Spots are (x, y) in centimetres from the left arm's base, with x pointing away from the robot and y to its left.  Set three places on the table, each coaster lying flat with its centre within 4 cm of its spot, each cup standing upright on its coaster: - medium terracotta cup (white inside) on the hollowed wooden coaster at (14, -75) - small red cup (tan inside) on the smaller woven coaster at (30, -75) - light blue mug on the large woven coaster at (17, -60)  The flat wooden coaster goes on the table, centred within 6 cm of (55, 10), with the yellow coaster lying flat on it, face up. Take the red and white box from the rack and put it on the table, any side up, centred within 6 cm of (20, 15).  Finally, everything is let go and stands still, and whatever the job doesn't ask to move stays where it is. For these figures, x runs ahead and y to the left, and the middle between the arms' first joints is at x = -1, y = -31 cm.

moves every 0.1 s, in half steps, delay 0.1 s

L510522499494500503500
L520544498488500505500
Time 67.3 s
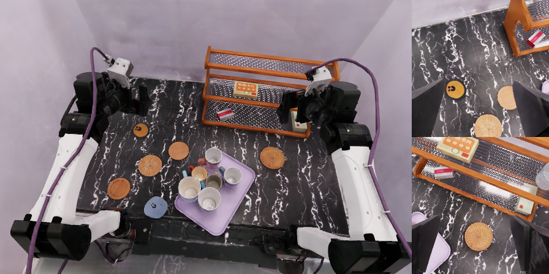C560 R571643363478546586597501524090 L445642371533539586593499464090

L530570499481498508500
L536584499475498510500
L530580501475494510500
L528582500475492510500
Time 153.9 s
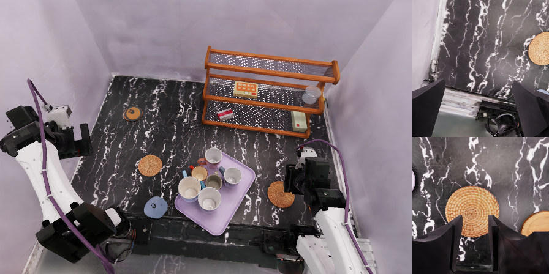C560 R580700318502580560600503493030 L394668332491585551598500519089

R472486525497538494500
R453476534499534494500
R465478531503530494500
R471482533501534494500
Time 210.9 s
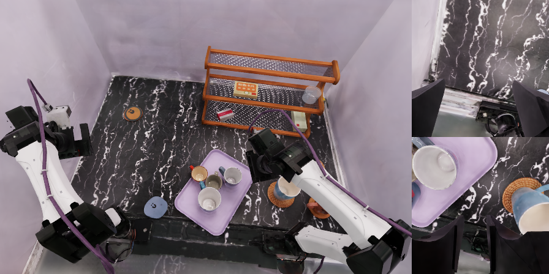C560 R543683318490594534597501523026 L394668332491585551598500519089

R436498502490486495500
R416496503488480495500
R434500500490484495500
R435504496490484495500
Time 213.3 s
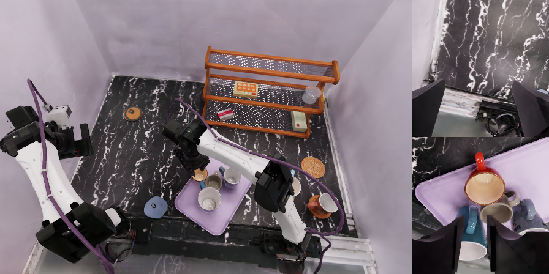C560 R493695326492599510582500557026 L394668332491585551598500519089

R495534484498492496500
R496536482498492496500
R496534482498492496500
R498530482497492494500
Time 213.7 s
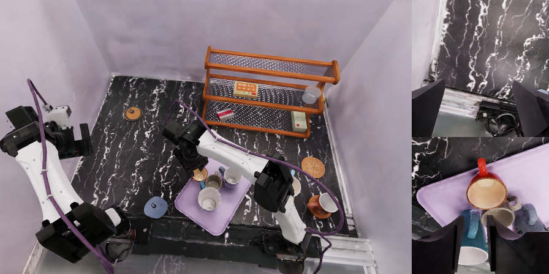C560 R492697326491599511582501557026 L394668332491585551598500519089

R498524482498492496500
R498520482498492496500
R500520482495492494500
R500518480495492494500
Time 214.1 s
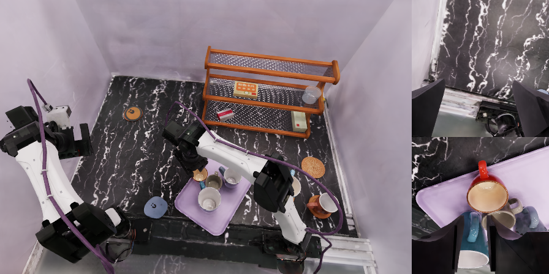C560 R491698326491599511582501557026 L394668332491585551598500519089

R500518482497494494500
R502516482497494494500
R503512488498496496500
R502506496
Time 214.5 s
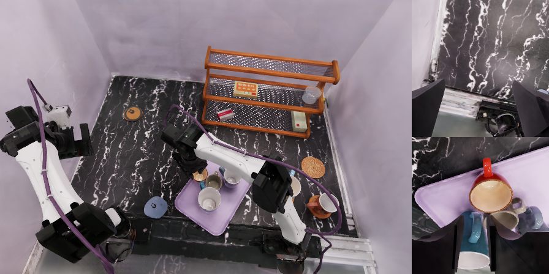C560 R491700324493599509580500560026 L394668332491585551598500519089

hold
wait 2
R492510505
R482520506
R484532505
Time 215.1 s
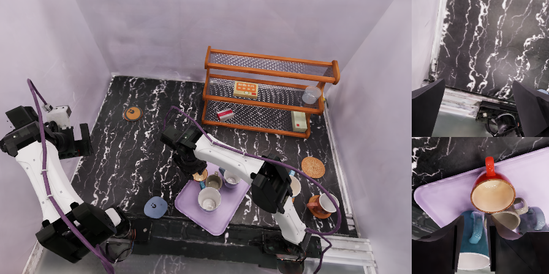C560 R491701324493599509580500560026 L394668332491585551598500519089

R484534505
R486538503
R490548501
R492542501
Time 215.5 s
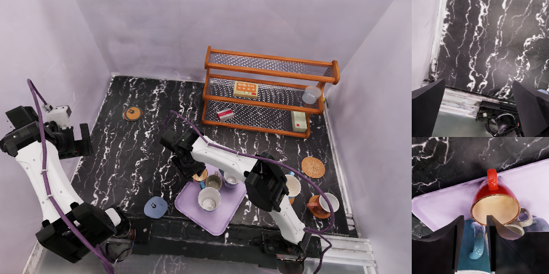C560 R490707324494600508580500560026 L394668332491585551598500519089

R488526503
R484508505505500506500
R486500503
R492498499
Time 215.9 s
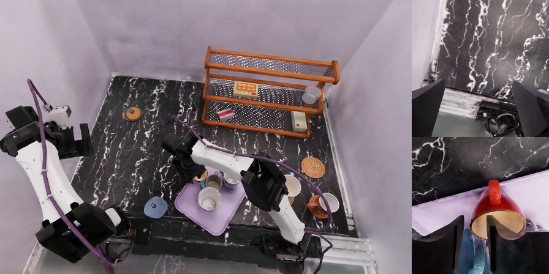C560 R490712324494599509580500560026 L394668332491585551598500519089

R496498496
R498498496500502500474
R498496496500502500474
R496496498500502500483
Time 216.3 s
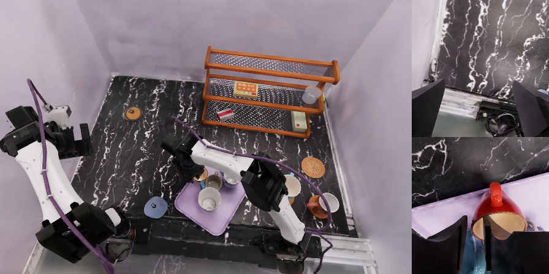C560 R490712325494599509580500560013 L394668332491585551598500519089

R494496501500500502494
R492496501500500502494
R492496501500500502494
R491482507
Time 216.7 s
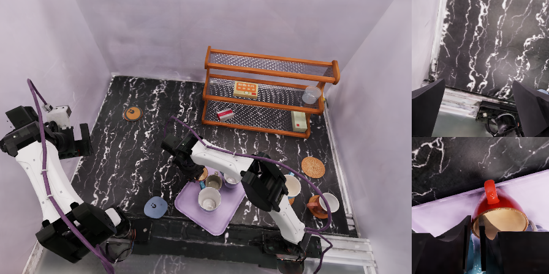C560 R490712324495599509580499560007 L394668332491585551598500519089

R487468513
R484440523
R489418531
R492426529
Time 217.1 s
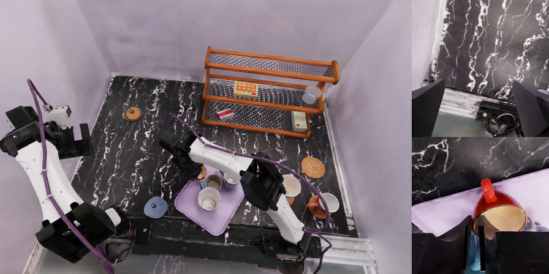C560 R488709325494599508580499560006 L394668332491585551598500519089

R506448522
R526482504497500494495
R532494499495500490495
R526494504497500494495
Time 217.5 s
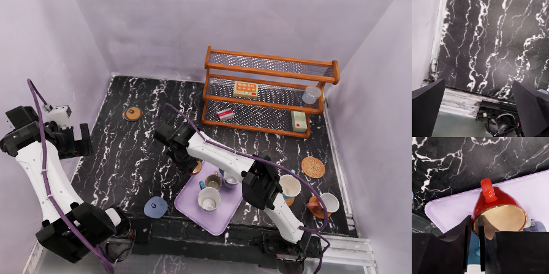C560 R484702327490599510580502560006 L394668332491585551598500519089

R525494506
R521494506
R517494507
R510494505
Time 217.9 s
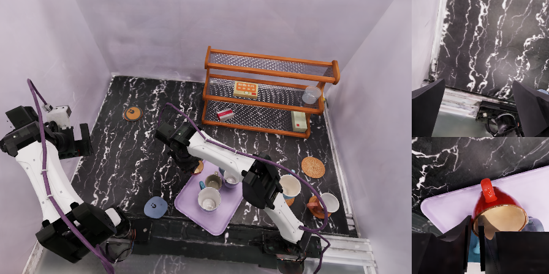C560 R486702328492599509580501561006 L394668332491585551598500519089

R506494501
R502494498
R500494498
R498492500
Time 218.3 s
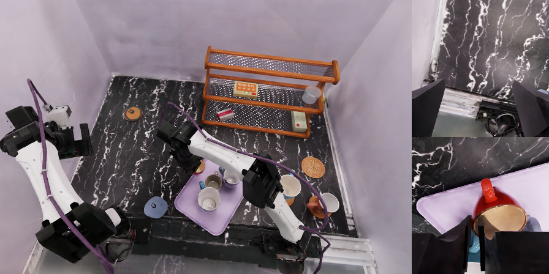C560 R488702328494599508580500560006 L394668332491585551598500519089

R496490502
R496490502
R496490502
R496490502
R496490502
R496492502
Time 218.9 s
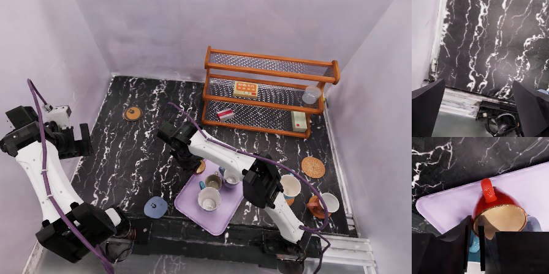C560 R488702328494599508580500560006 L394668332491585551598500519089

R496496502
hold
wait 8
R509484511
R522470522500504500495
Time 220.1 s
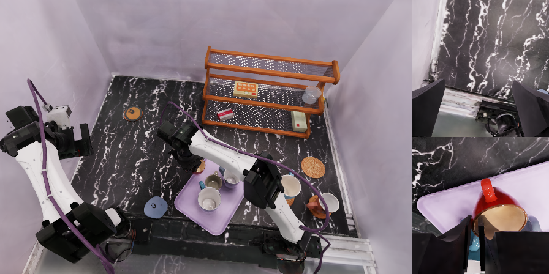C560 R488701328493599509580500560006 L394668332491585551598500519089

R545468538500510500495
R571472550498518498495
R578482547498518496495
R586488543495518494495
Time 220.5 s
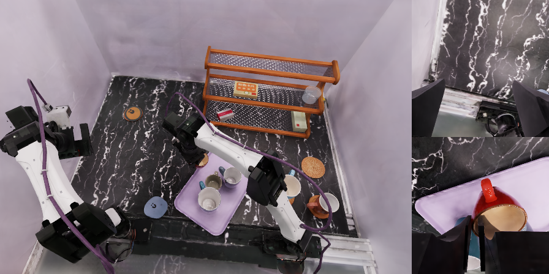C560 R492696335491599512583501555006 L394668332491585551598500519089

R587498533493514493495
R591506530493514493495
R572510518493510493495
R576508516494510495495
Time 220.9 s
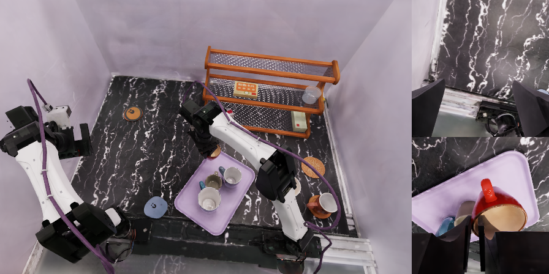C560 R504694343493599512589501546006 L394668332491585551598500519089

R576506516496510498495
R590508516496512498495
R569506514496508498495
R570508516498508500495
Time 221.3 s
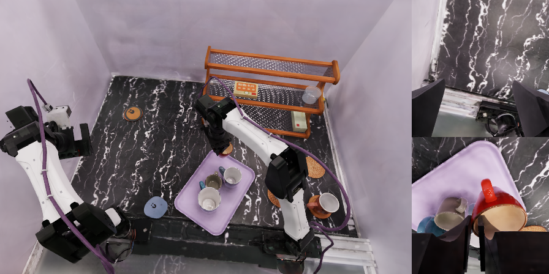C560 R517693347495599512593500538006 L394668332491585551598500519089

R569512510496508500495
R585516505494508501495
R566512502496506500495
R571510506496510502495
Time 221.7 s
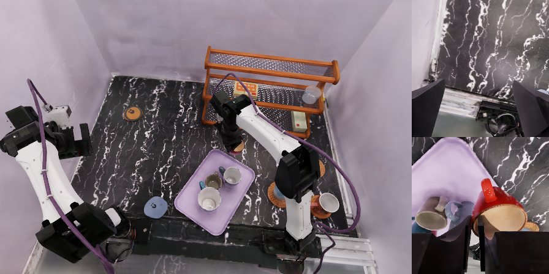C560 R527693349496599512594499533006 L394668332491585551598500519089

R570514500496514502495
R582518495494518501495
R566518492494514501495
R570516496496516502495
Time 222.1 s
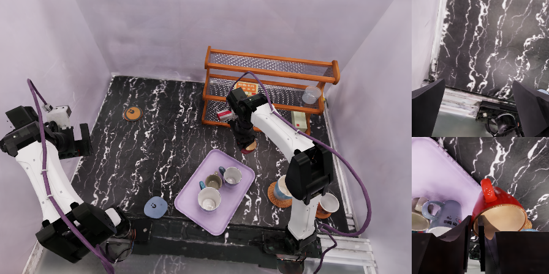C560 R538693350497599513597500524006 L394668332491585551598500519089

R570516492496514502495
R583520489496518502495
R565516488494512503495
R569518490496514502495
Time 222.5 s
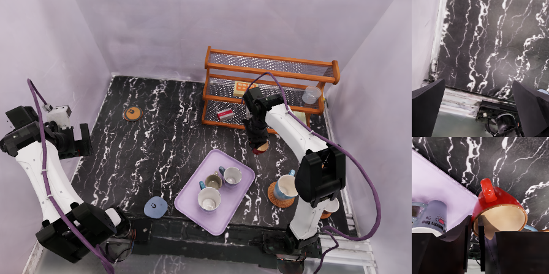C560 R552693351499599513599500512006 L394668332491585551598500519089

R567520486496512502495
R579524481494514503495
R563520483494512503495
R567520486494512503495
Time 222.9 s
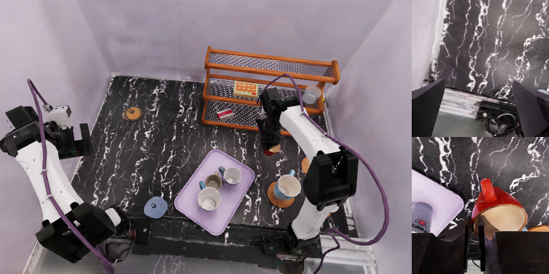C560 R562693350500599514600500504006 L394668332491585551598500519089

R567522482494512503495
R578526477494512503495
R564522478494510503495
R566520478494510505495
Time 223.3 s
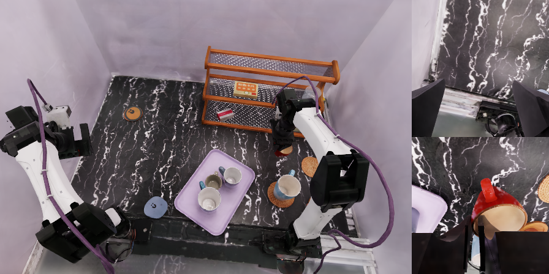C560 R576694349502599514600499493006 L394668332491585551598500519089

R564522478494510505495
R576526473494512505495
R560526475494510505495
R562524477494510505495
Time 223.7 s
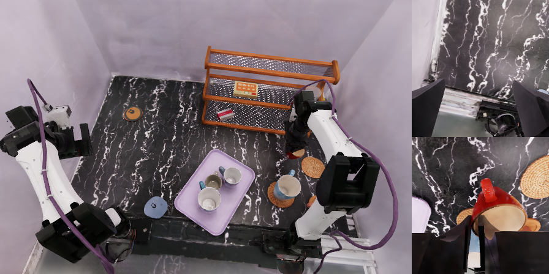C560 R585695347502599514599499486006 L394668332491585551598500519089

R560524477496510504495
R574528476494512505495
R560528475494510505495
R560534477494510505495
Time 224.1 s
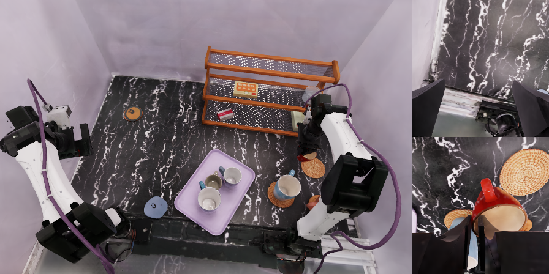C560 R597695345504599514597500477006 L394668332491585551598500519089

R556544479494508505495
R566554476495510506495
R552550479495508506495
R535564483493502507495
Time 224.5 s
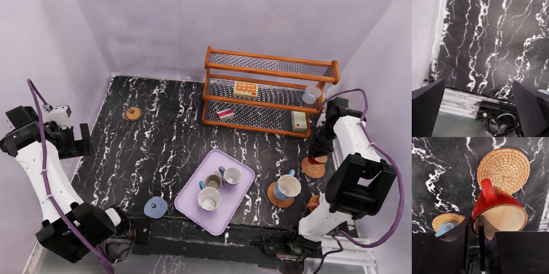C560 R608697343506599515595499469006 L394668332491585551598500519089

R511578489491496507495
R497584490489494509495
R495580490489494509495
R491568493491494509495
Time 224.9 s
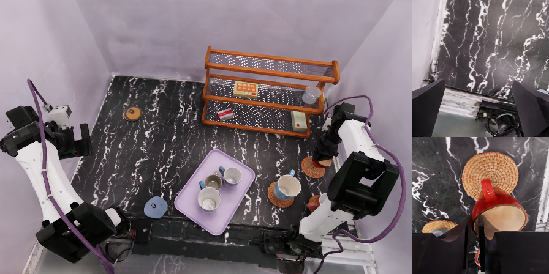C560 R612703342506599514595499468006 L394668332491585551598500519089

R491562493493496507495
R491558491493496507495
R489558489491498509495
R489552487491498509495
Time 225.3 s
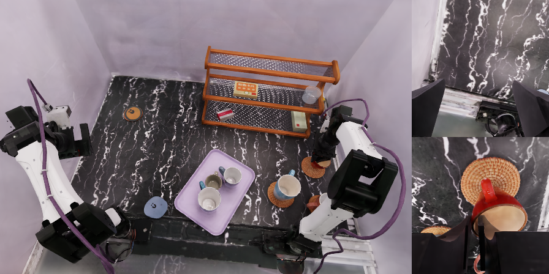C560 R612705343507599515595498468006 L394668332491585551598500519089

R489546487491498509495
R487544485491498509495
R487540485491498509495
R487540485489498509521
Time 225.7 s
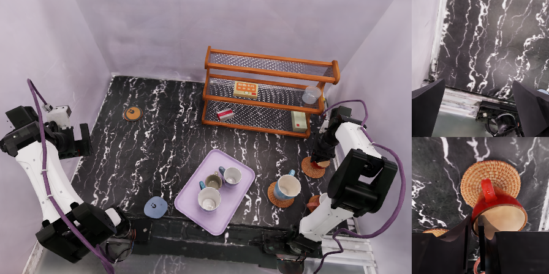C560 R612706343507599516595498469006 L394668332491585551598500519089

R486540483489498509521
R489536485491498509519
R489526487493498507500
R494506495
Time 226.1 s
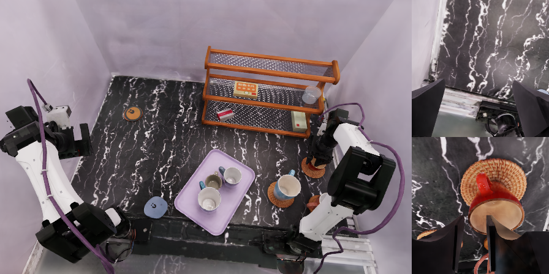C560 R611710342504599512595500469026 L394668332491585551598500519089

R498492502
R500448502
R502406502
R502406504
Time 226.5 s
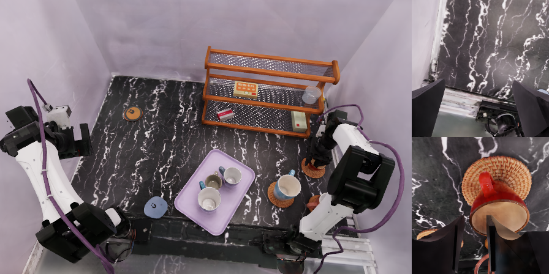C560 R611710341502599510595501469026 L394668332491585551598500519089

R502424502
R497456488
R495470486
R499470492
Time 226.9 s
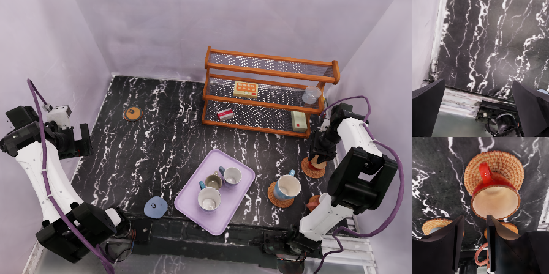C560 R611703342502600509595501470026 L394668332491585551598500519089

R500470498
R502472502
R503476506506500497500
R505486506
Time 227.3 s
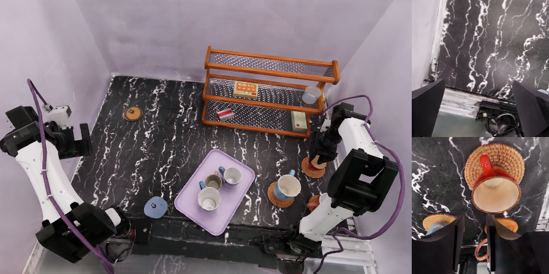C560 R610701341502599510595501470026 L394668332491585551598500519089

R502496502
hold
R502504500
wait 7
R500484500 L521504510504502502500
R500464500 L542510518508502501500
R500440500 L565516527514500503500
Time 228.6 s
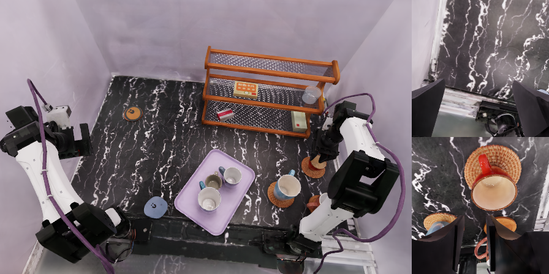C560 R611699341503599511595501470026 L395669332491585551598499518089

R500426498 L577518533518498504500
R495430492 L567514534518494504500
R493442485494500503500 L562512539520492504500
R492456481492500503500 L560514543520488504500
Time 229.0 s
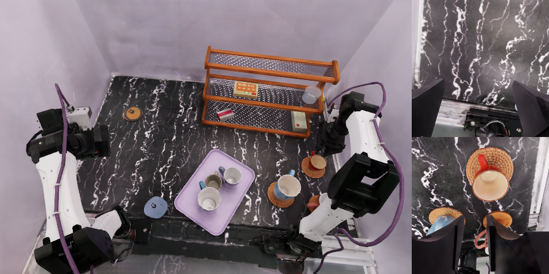C560 R612687344504599514595500470026 L410672336494581558599499512089

R492462481492500503500 L566518544522488504500
R495474484494500503500 L545510538518488504500
R495484488 L542506541520484504500
R495496488494500503500 L544506544522484504500
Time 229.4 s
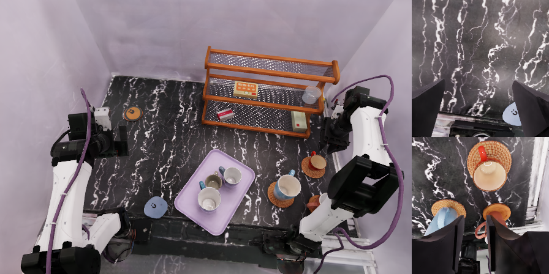C560 R611682343504599513595500470026 L421675340494578563599499511089

R495498490 L560514545524486504500
R497498494 L547510538520488502500
L544504540524484504500
L546502546526484504500
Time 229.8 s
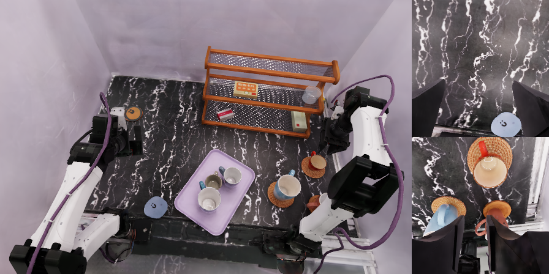C560 R611682342503599512595501470026 L431678343494574567600500509089

L562512549526486504500
L548510540520488502500
L544508544522484502500
L548504546526484502500
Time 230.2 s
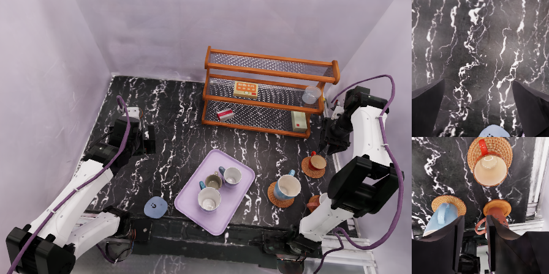C560 R611682341503599511595501470026 L441681347493569572600501509089

L564510549528488504500
L552510540522490502500
L546506542524486502500
L550502546526486502500
